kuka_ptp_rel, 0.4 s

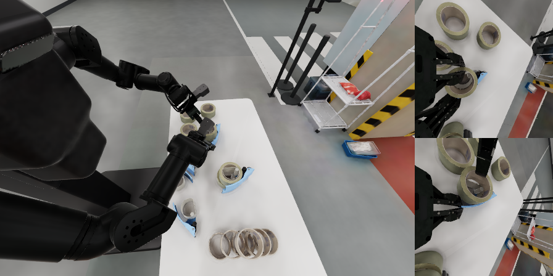R joints -42 -9 68 -82 -61 50 -26, 466 155 30, 44 45 -78, 72 -69 0, 2. L joints -3 43 -17 -117 109 32 81, 427 267 83, 42 11 -90, 44 -89 10, 12. Camera 403 -301 717, 5 60 -80, 100 -7 0

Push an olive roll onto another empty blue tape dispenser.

R: PTP_REL {A1 -0.03, A2 -0.06, A3 0.00, A4 0.03, A5 0.04, A6 0.06, A7 0.03}
R: GRIP(0.0)
L: PTP_REL {A1 -3.43, A2 -2.31, A3 -4.31, A4 4.31, A5 -2.35, A6 1.37, A7 2.53}
L: GRIP(0.0)
